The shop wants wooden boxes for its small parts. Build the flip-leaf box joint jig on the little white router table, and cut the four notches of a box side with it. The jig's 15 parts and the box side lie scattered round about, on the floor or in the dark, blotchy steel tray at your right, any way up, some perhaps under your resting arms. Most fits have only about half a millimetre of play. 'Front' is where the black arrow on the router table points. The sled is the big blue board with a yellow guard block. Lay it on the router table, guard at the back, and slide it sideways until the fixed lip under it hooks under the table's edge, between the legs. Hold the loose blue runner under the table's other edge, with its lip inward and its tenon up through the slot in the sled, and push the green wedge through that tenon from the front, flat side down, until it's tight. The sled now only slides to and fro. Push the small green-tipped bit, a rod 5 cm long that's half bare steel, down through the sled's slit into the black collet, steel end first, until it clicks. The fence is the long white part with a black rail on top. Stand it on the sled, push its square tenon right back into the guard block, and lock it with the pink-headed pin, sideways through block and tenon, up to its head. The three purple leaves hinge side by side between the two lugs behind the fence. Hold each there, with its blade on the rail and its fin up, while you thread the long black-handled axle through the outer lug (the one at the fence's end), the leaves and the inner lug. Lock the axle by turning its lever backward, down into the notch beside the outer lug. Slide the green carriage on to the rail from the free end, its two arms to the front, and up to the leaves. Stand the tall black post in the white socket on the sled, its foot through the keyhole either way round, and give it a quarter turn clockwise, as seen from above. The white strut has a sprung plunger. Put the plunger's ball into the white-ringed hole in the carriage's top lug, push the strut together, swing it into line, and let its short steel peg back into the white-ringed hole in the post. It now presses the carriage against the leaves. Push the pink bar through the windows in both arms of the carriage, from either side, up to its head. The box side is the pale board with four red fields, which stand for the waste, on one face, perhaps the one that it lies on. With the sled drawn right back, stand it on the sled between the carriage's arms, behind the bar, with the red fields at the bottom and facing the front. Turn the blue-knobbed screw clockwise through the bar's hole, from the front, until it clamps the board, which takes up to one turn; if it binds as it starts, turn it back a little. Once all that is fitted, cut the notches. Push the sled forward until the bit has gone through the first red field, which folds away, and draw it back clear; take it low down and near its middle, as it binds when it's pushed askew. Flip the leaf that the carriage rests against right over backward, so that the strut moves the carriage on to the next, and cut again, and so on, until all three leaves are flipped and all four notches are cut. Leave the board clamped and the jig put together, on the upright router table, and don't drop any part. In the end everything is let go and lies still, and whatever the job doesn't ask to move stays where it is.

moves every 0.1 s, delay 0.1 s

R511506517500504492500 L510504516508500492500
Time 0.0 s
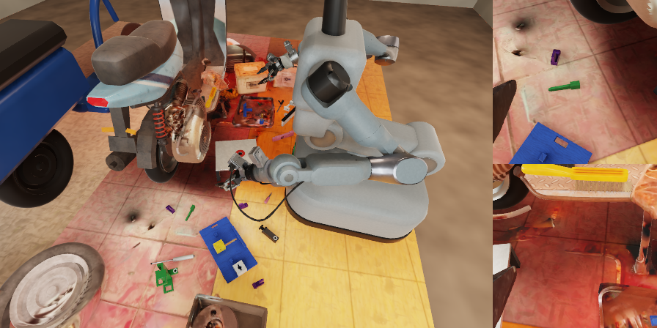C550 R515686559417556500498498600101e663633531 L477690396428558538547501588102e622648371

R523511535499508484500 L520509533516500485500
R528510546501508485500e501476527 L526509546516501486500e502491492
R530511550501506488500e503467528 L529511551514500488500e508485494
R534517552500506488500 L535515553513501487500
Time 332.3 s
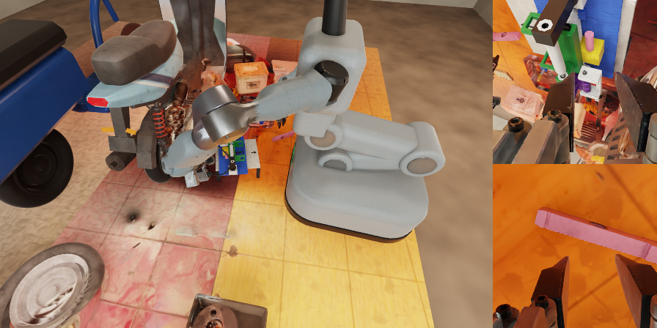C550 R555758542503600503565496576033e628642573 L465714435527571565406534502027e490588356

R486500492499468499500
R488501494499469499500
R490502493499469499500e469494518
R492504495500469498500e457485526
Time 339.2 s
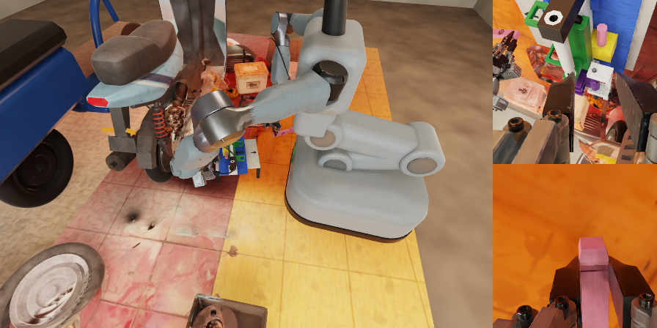C550 R549769541508599507475495597018e554621589 L472720446529566570408538502027e487594360

R475465497499527503490 L527515532506499495500
R466467499500528503490 L518509518503500496500e491510514
R461468501500529503490 L506503507e494500510
R454468500500529503490 L499500500
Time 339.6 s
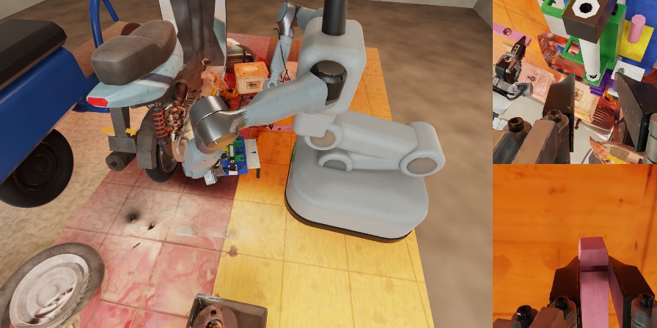C550 R537756541507600503518495598018e561614593 L479723454531560574409542503027e484599364

R451470502500528503490
R447472501500528503490
R447475503501529503490
R447479501501529503490
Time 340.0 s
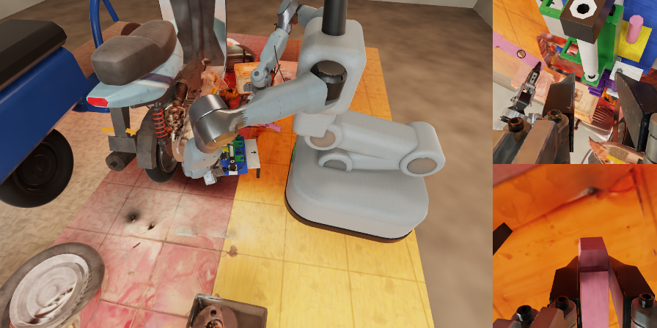C550 R518745541506600501558496582018e560612593 L479723454531560573409542503027e484598364

R450481500501529503490
R454486499501529503490
R457490496501528502490e493521494
R465497493501528502490e502538492
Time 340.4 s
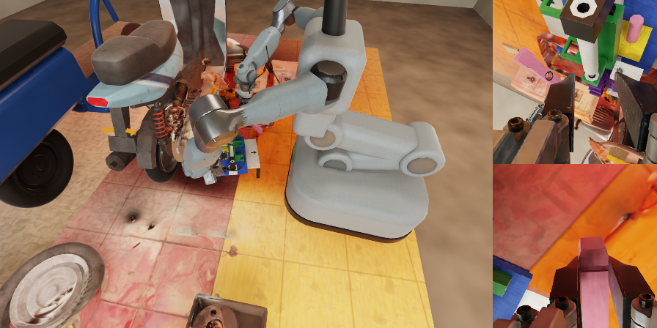C550 R499738540503600501586497550018e555616591 L479723454531560573409542503027e484598364

R472502488499530502490
R485506487499526501490
R491508488499521501490
R498510488499513500490
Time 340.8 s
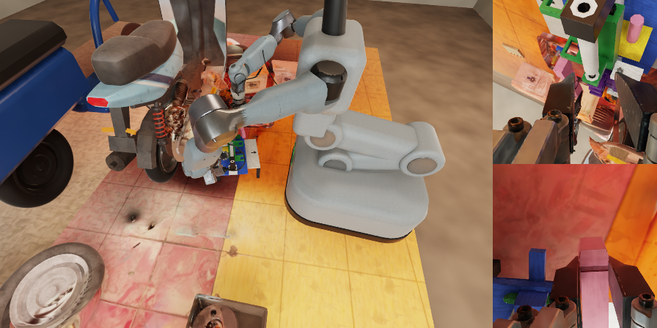C550 R491740536500600500599500515018e556629587 L479723454531560573409542503027e484598364

R500510488500508500490
R501508490500503500490e505521493
R501507492e509522493
R502504495
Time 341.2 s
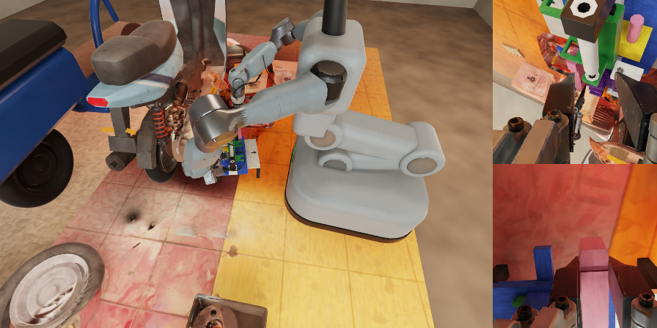C550 R491744532500600501600500508018e557635585 L479723454531560573409542503027e484598364

R501501497
hold
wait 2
Re508512496
Re516524492
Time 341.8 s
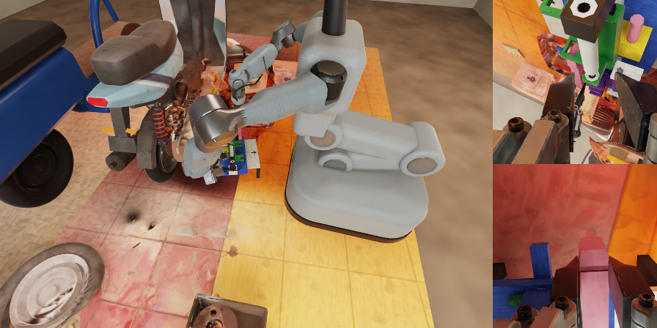C550 R491744532500600501600500508018e559639584 L479723454531560573409542503027e484598364

R501500497e517527490
hold
hold
R501500503
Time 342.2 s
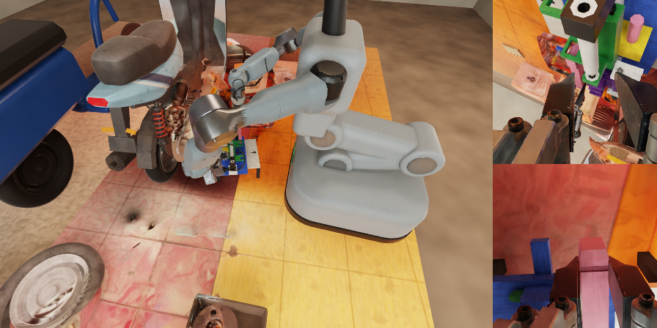C550 R491744531500600499600500508018e562644582 L479723454531560573409542503027e484598364

R501500503
hold
hold
hold
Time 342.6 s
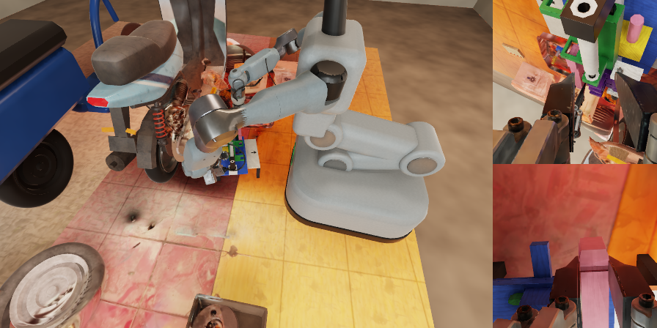C550 R491744531500600500600500508018e563646581 L479723454531560573409542503027e484598364

hold
hold
hold
R502492501 L501500499499492490507
R503485503 L503499499498485479507
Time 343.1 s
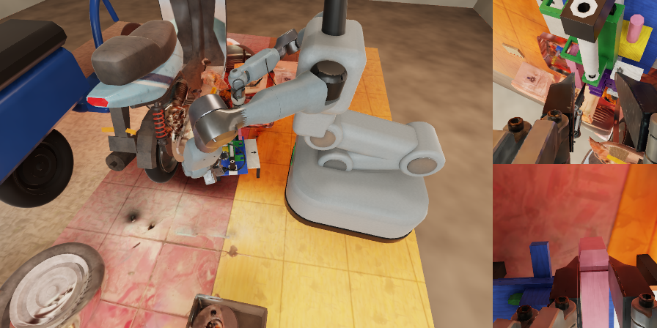C550 R492743531501600500600499509018e564645582 L479722455531559575412547499029e484599364

R504473505 L505499494497483475505
R506466505 L505498493497482476500
R507466494496501501490 L508496492497482476500e503501495
R508470484493501500490 L512495491497483475500e503499495
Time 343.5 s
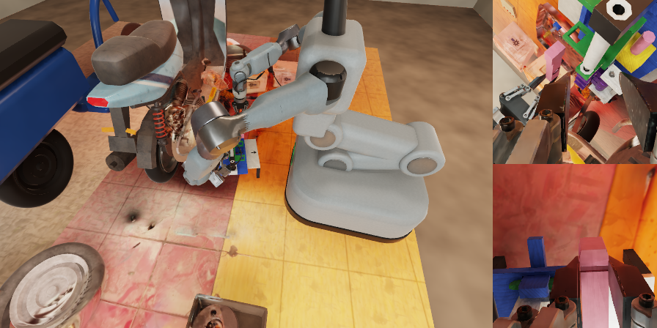C550 R495732532501600498600500508018e566641585 L481721453530551581439575476033e486602361

R507480475494500500490 L514495489497484475500
R506488469495500500490 L513493489497482475500
R507494463495500500490e497515491 L517493487497482475500
R506497463495500500490e496518489 L518493488497483475500
